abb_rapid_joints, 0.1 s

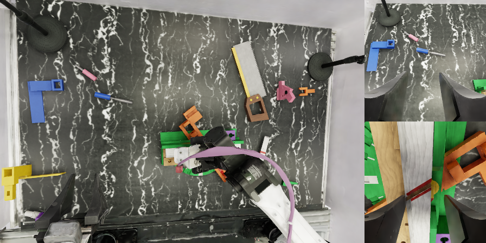R joints 39 120 99 -56 -15 -53, 329 -16 63, -1 33 -94, 100 7 1, 53. L joints -1 45 46 -16 -2 0, 304 304 267, 97 1 -26, 1 -100 0, 43. Camera 458 179 723, -6 -18 -98, 2 -98 18
T_ROB_R: MoveAbsJ [38.5,120.4,98.8,-56.3,-15.4,-53.5], vmax, fine, tool0;
T_ROB_R: g_MoveTo 53.4;
T_ROB_L: MoveAbsJ [-0.9,45.2,46.1,-15.9,-1.6,-0.2], vmax, fine, tool0;
T_ROB_L: g_MoveTo 42.8;

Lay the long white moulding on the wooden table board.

T_ROB_R: MoveAbsJ [39.1,120.5,99.0,-57.3,-16.2,-52.3], vmax, fine, tool0;
T_ROB_R: g_MoveTo 55.3;
T_ROB_L: g_MoveTo 43.6;
